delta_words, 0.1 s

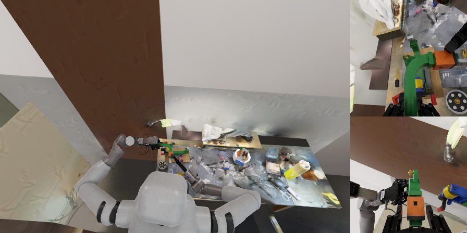R 8 1020 506, -67 -21 71, 11 92 37, 43. L -82 995 583, 78 59 22, -2 37 -93, 20. Camera 1193, 2 76 65, 100 -2 0

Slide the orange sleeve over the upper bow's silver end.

R down 5 near 8 tipnear 1 ccw 1 close 1 L right 0 close 13
